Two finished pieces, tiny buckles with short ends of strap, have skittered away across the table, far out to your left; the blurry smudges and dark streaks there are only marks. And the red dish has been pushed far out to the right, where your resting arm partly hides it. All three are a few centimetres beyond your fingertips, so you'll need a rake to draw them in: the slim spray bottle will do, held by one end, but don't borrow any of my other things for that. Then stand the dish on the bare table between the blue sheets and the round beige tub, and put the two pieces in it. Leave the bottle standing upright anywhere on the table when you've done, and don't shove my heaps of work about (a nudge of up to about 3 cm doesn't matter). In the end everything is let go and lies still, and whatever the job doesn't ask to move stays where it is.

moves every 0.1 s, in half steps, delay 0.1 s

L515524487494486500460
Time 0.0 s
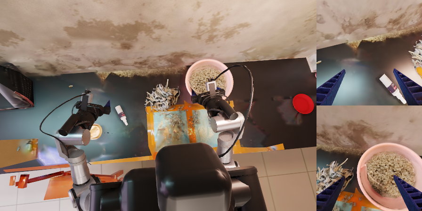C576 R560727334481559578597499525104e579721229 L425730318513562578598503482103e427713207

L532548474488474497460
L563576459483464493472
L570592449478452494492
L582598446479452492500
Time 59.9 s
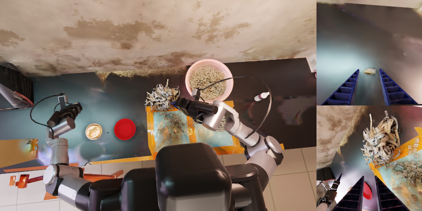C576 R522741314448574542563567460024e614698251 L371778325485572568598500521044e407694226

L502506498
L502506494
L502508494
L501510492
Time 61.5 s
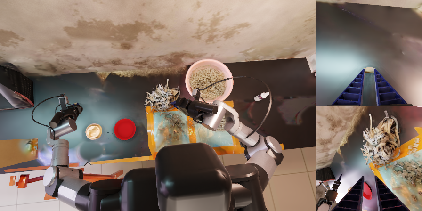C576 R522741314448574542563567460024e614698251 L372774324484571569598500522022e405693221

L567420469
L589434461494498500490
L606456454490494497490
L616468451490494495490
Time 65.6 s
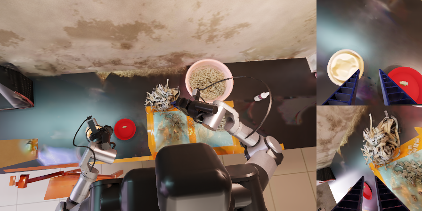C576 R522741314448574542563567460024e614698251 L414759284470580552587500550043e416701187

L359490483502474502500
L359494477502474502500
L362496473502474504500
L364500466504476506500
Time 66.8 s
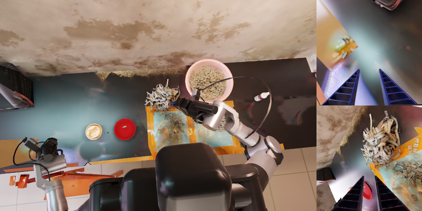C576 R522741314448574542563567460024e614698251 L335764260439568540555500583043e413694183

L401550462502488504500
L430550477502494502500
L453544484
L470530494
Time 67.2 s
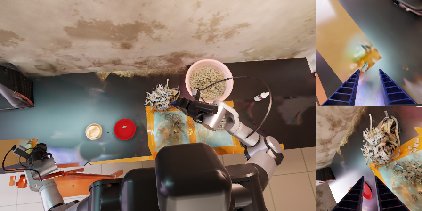C576 R522741314448574542563567460024e614698251 L320774255436567538551500586043e409695190

L480518496
L490508501
L496500502
L500498504
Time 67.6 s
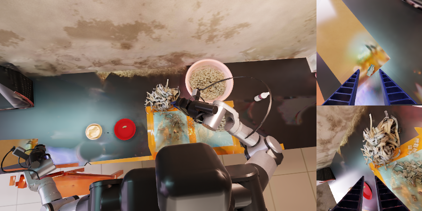C576 R522741314448574542563567460024e614698251 L317777254436567538551500586043e408695194

L500496504
L498498504
L498498502
hold
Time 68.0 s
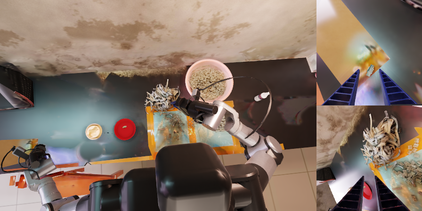C576 R522741314448574542563567460024e614698251 L317777254436567538551500586043e408695194

L500496504
L500496504
hold
hold
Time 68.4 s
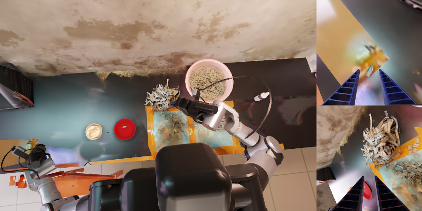C576 R522741314448574542563567460024e614698251 L317777254436567538551500586043e408695195

hold
L498504502
L498510502
L498512504
L498510504
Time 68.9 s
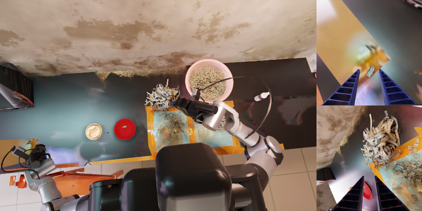C576 R522741314448574542563567460024e614698251 L317778254436567538551500586043e408695195

L500506502
L502504502
L504504502
L506506502
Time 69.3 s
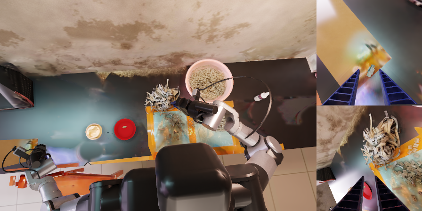C576 R522741314448574542563567460024e614698251 L317779254436567538551500586043e408696196

L506506502
L506508500
L500500500
hold
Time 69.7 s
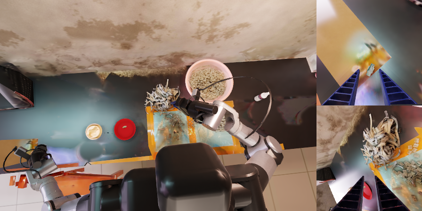C576 R522741314448574542563567460024e614698251 L317779254436566538551500586043e408696196

hold
hold
L500502498500500502463
L500502500500500502463
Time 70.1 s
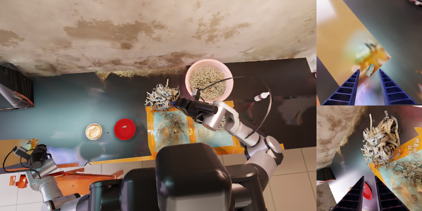C576 R522741314448574542563567460024e614698251 L317779254435566538551501586029e408696196

L502502502500500500477
L502500500500500498493
L502500500500500498493
L500502500500500500493
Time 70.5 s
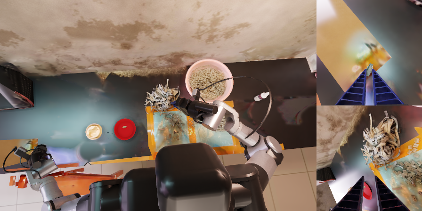C576 R522741314448574542563567460024e614698251 L317779254436566538551500586014e408696196

hold
hold
hold
L502500504
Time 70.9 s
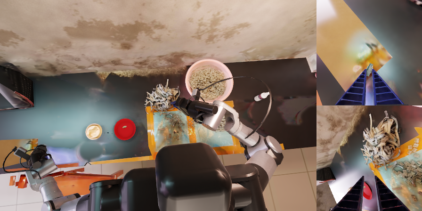C576 R522741314448574542563567460024e614698251 L317779254435566538551500586014e408696196

hold
hold
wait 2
L514472503
L524444504
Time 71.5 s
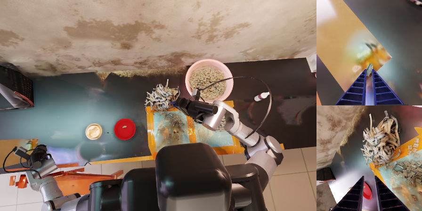C576 R522741314448574542563567460024e614698251 L319778254436567537551500586014e409696193

L549420516500504500490
L574414528498508498490
L601436540496514496490
L615462547494520496490
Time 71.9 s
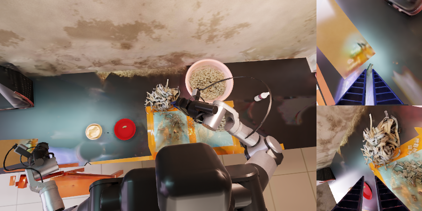C576 R522741314448574542563567460024e614698251 L333763259439569539554501584014e412694183

L625478548494520494490
L623478547495520492490e521512486
L625482548495520492490e519516493
L623480547497518492490
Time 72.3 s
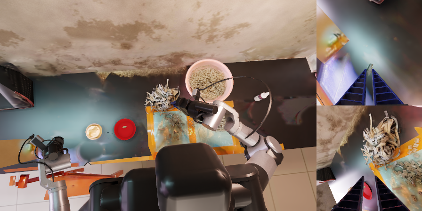C576 R522741314448574542563567460024e614698251 L358760267448574543565501576014e416695179

L627484544495520492490
L629488538495520492490
L632494532496522496490
L632498528498524498490
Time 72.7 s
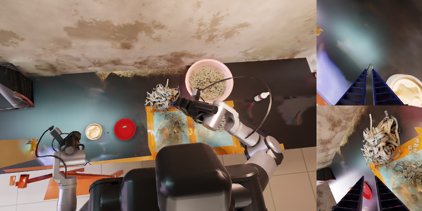C576 R522741314448574542563567460024e614698251 L384758275458578546575501566014e418698179

L635504522498526496490
L635504518498526498490
L636508510498526498490e542534499
L638512507498526496490e548534498
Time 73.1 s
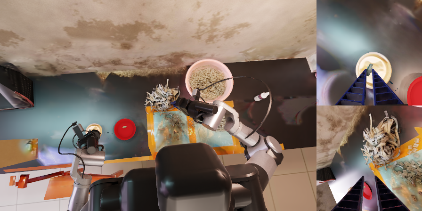C576 R522741314448574542563567460024e614698251 L411759278468580551586501552014e424703179

L634514502498526498490
L636514502498526498490
L632528502498524496490
L626540504498524498490
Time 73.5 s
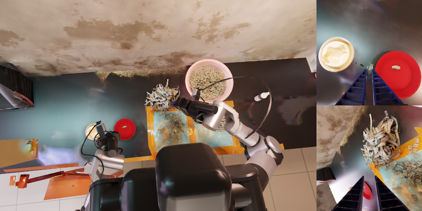C576 R522741314448574542563567460024e614698251 L438762279478580555593501536014e433709180

L588558503498514498490
L556568504
L526556500e530512500
L520540500
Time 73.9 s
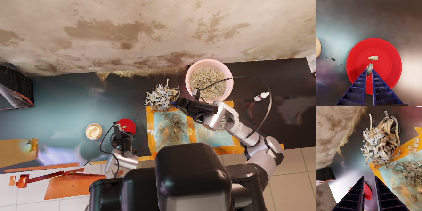C576 R522741314448574542563567460024e614698251 L451774279482581556595500531013e440712181

L510526501
L506520498
L502508500
L502504500
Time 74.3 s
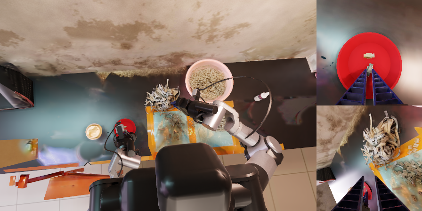C576 R522741314448574542563567460024e614698251 L453777280482581556595500531013e442713181

L502504498
L502504498
L500504498
L500504498
L500504498
L500504498
L500504496
L500502496
L500502496
L500502498500500500514
L500502498500500500512
L500500496500500500509
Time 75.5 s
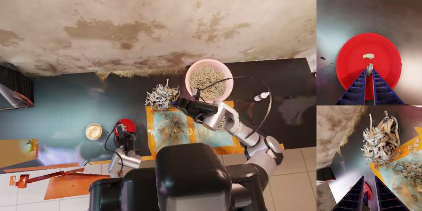C576 R522741314448574542563567460024e614698251 L453777280482581556595500531024e442714182

L500496496
L495478514
L486460529e477508532
L476430552498502500535e469516566
